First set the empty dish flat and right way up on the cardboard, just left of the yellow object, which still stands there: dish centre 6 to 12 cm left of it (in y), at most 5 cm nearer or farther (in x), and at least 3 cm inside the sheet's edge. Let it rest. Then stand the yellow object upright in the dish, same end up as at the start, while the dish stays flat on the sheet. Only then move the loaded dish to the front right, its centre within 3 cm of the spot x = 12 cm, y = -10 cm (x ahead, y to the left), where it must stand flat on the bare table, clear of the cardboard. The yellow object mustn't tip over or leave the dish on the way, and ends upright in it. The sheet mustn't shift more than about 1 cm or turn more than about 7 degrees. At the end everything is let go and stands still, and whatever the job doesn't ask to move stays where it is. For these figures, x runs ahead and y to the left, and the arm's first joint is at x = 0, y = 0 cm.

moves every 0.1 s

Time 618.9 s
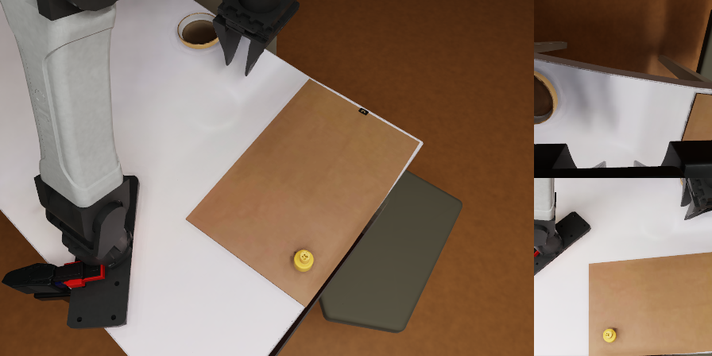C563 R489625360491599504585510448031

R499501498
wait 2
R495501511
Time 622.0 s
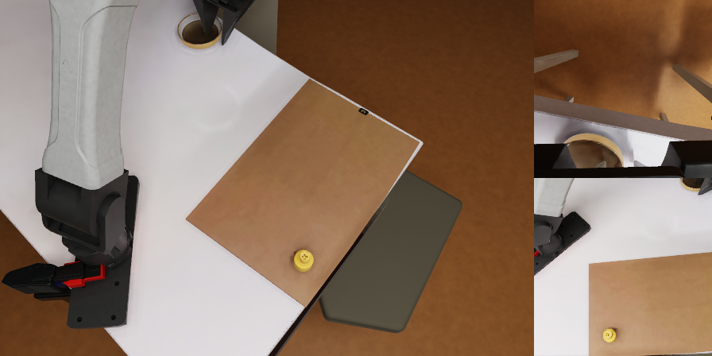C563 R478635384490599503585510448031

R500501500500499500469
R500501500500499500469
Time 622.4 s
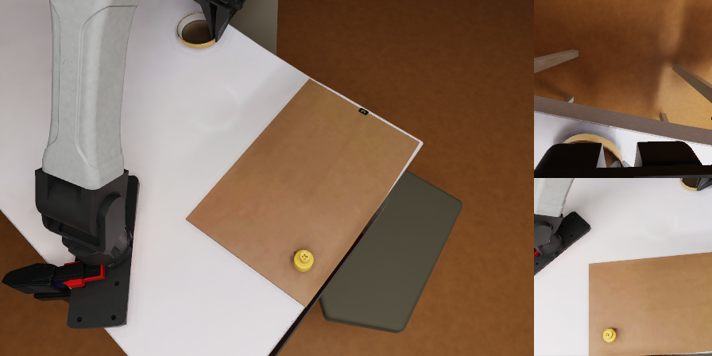C563 R478635384490599503585510448004

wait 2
R500494500
R500489500
R501481499
R502473500
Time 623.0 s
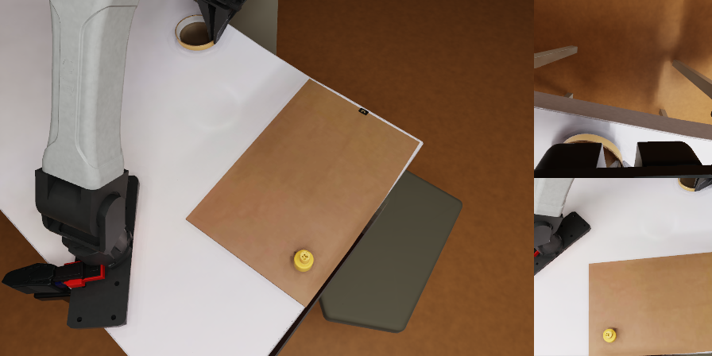C563 R477634382489599501585509448004

R511472486503506499497
R521471471506512498496
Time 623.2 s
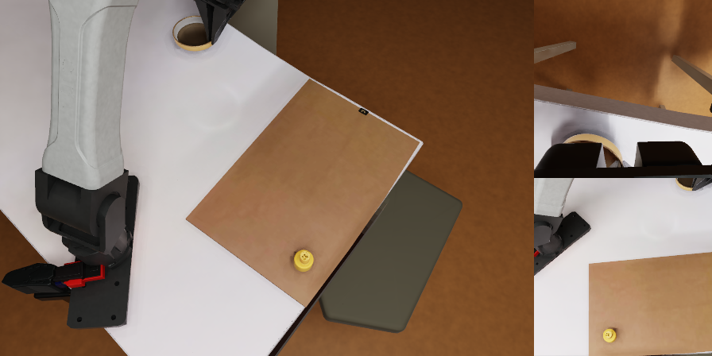C563 R477633381488599498585509448004

R527474447505518498497
R535478436506524497497
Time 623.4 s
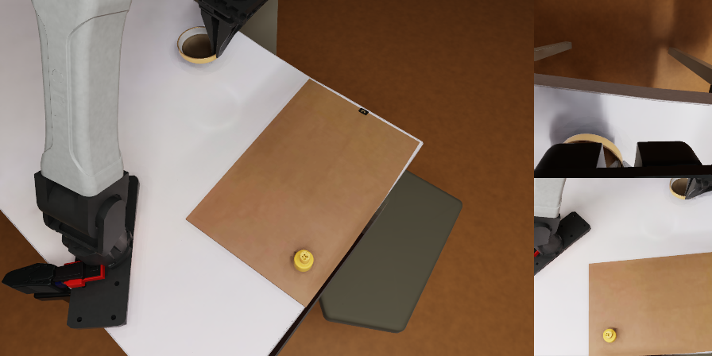C563 R481631369488599500579509439004

R536483431505526497496
R533487430504525497497
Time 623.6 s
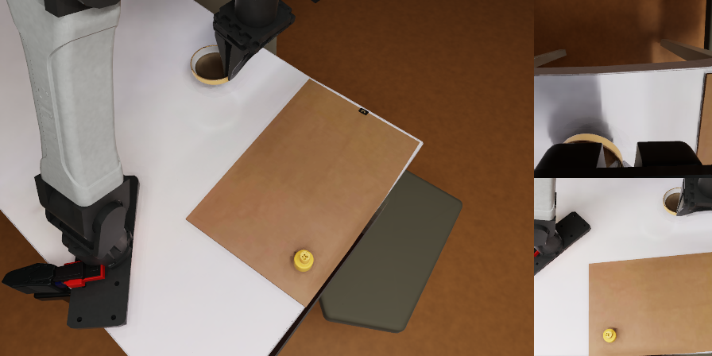C563 R486630356489599502569509428004

R532488431504524497497
R532489431504524496497
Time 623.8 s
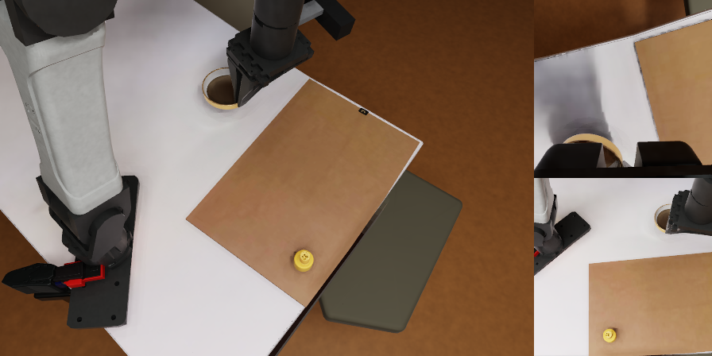C563 R490630344489599503556509418004

R533490430503523496496
R533491429503521496497
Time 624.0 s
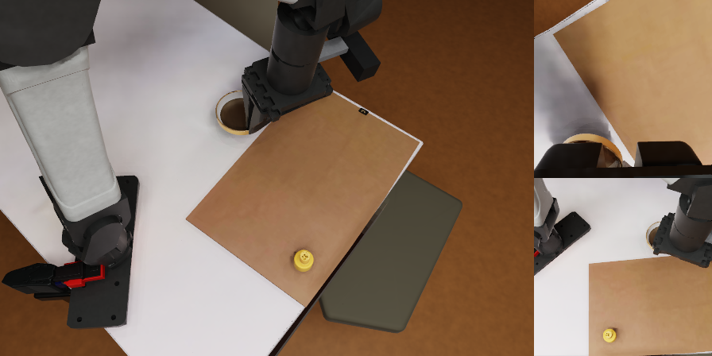C563 R495629332489599505543509410004

R532492431503519495497
R530492433503517495497
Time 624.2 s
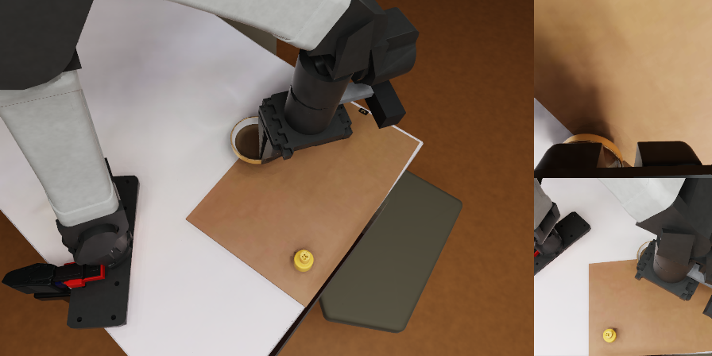C563 R500630320490599507530510405004

R526492443502514495497
R523492451502511495496
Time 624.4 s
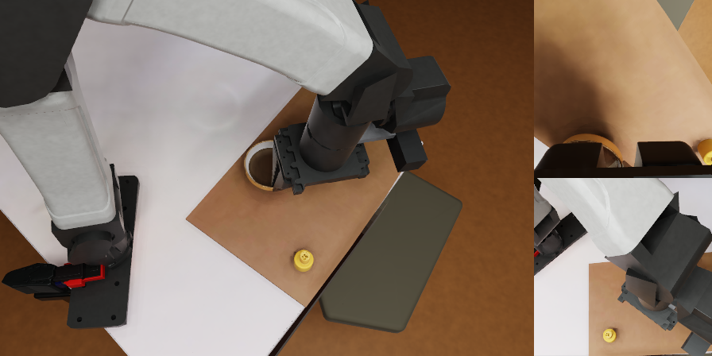C563 R503630311491599508520510402004

R517492466501506495496
R514492476501504495497
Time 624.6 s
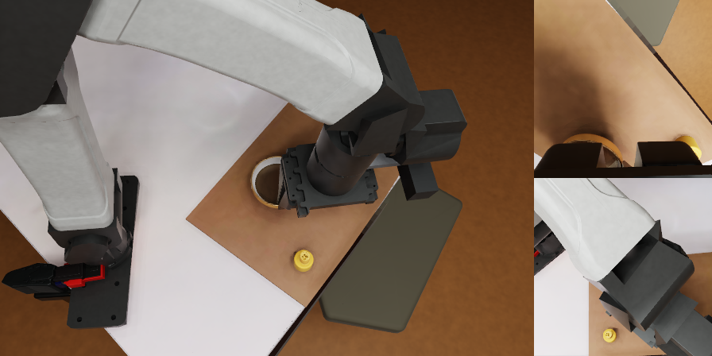C563 R505630306492599509515510402004

R511492487501501495496
R510492492501500496496
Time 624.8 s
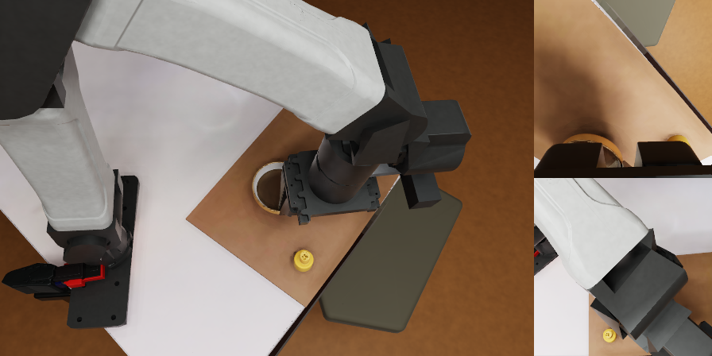C563 R505630304492599509514510402004

R509492495501499496496
R509492496501499496496
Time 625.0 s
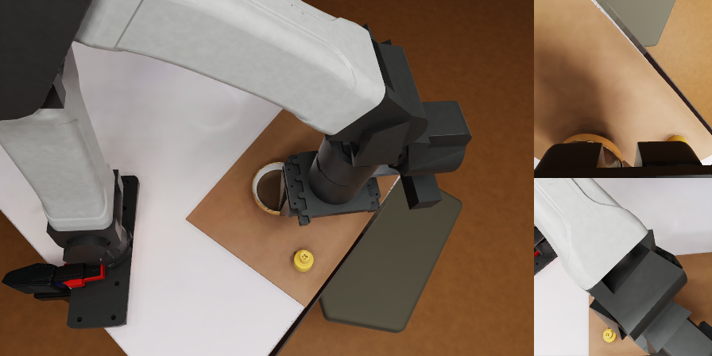C563 R505630304492599509515510402004

R509492497501500496496
R509492497501500496496
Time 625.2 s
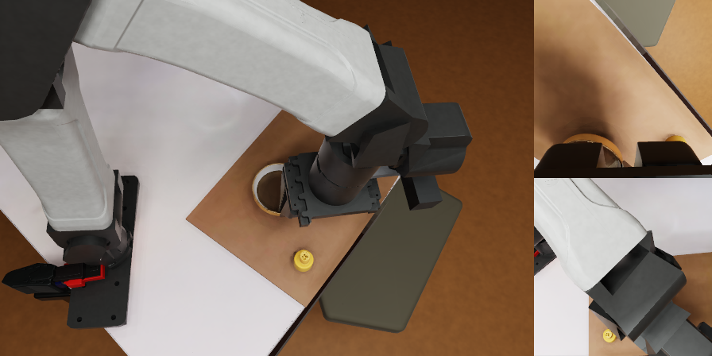C563 R505630303492599509515510402004

R509492498501500496496
R508492499501500496496
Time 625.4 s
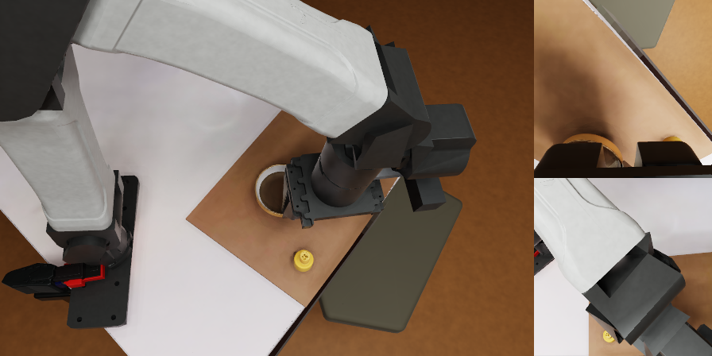C563 R506629303494599509515510402004

R506494500500500497496
R503495501
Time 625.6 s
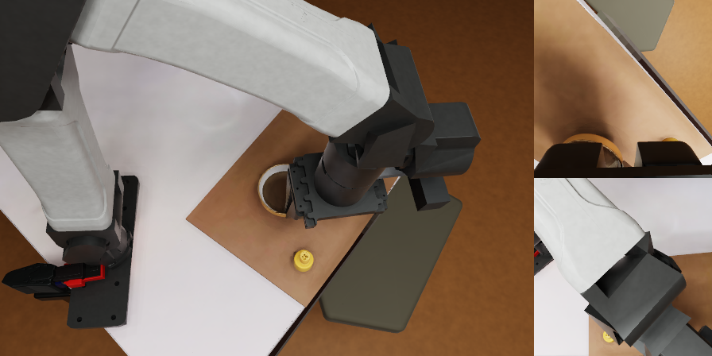C563 R507629303495599509515510402004

R502496501
R501497501
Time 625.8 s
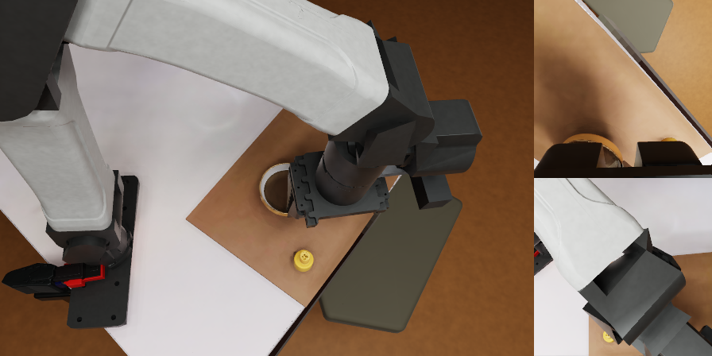C563 R508628303496599509515510402004

hold
hold
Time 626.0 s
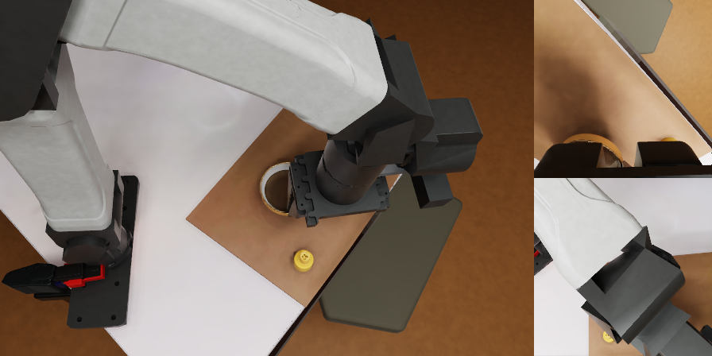C563 R508628303496599510515510402004

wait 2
R503505500
R507510500
R507514501
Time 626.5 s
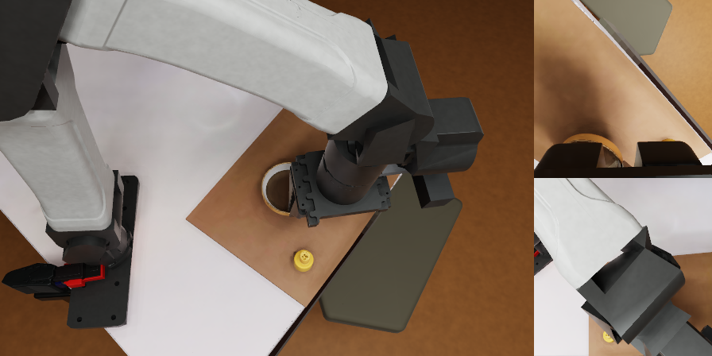C563 R509628303498600510515510402004

R506518501
R502518500
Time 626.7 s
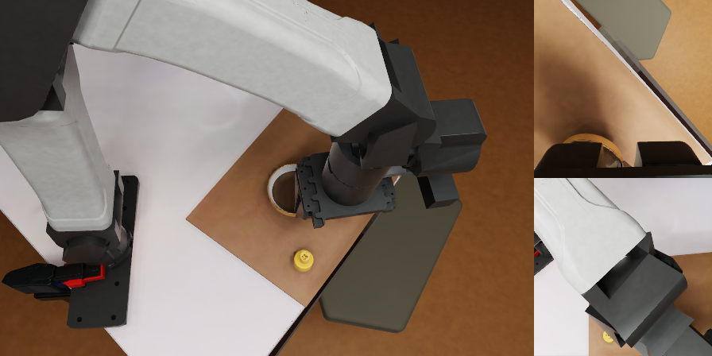C563 R510630303499600510515510402004

R498516500500500504496
R496514500500500504496
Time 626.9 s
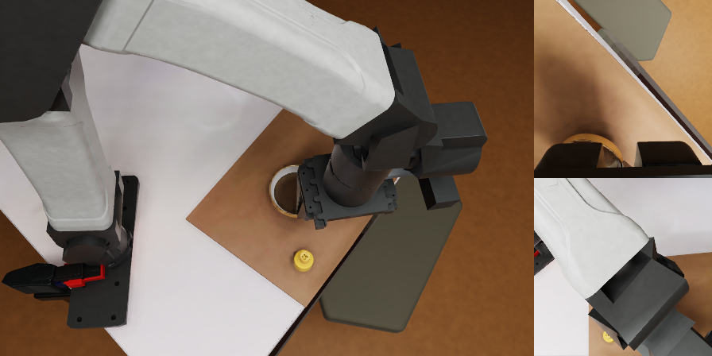C563 R511630303499600510516510402004

R496512500500500504496
R495512500500500504496
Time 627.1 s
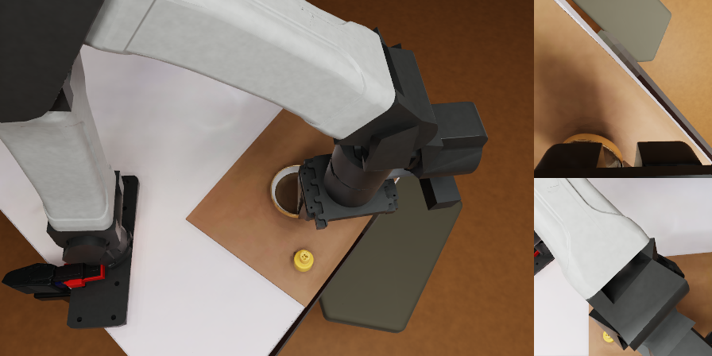C563 R511631303500600510516510402004

R494511500500500504496
R494511500500500504496
R494511500500500504496
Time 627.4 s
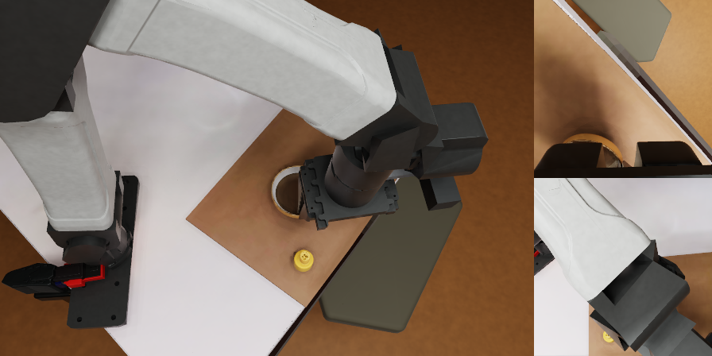C563 R511631303499600510516510402004

R494510500500500504496
R494507500500500503496
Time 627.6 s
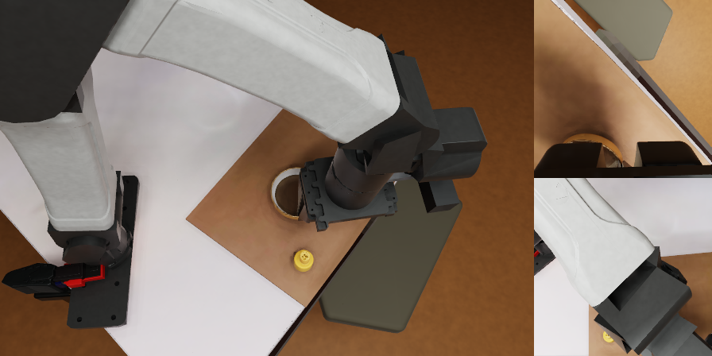C563 R511632303498600510515510402004

R494505500
R495503500
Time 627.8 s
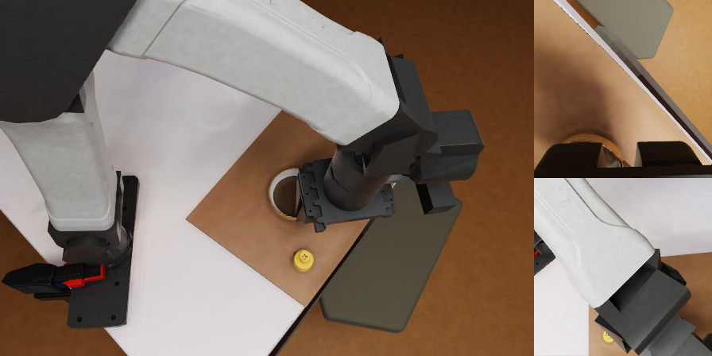C563 R510633303497599510515510402004

R497502500
hold
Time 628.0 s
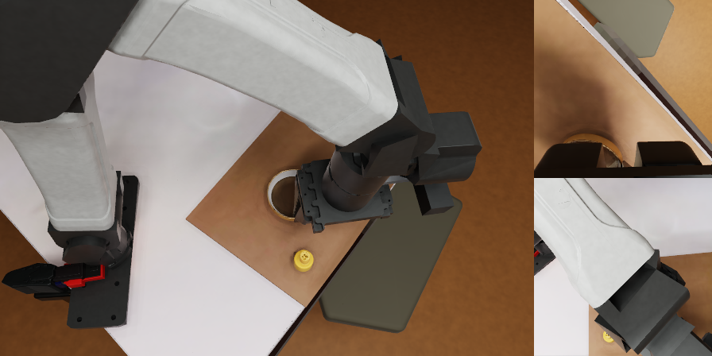C563 R510633303496599510515510402004

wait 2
R499500501500500500520
R500499501500500500520
